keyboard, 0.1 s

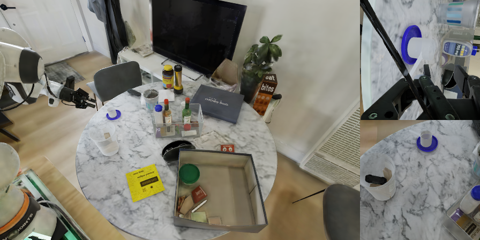R -485 641 777, 91 41 -4, 40 -91 -1, 39. Camera 736, 1 70 71, 100 -1 0

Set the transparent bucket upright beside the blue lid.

> r3 s2 i1 e1
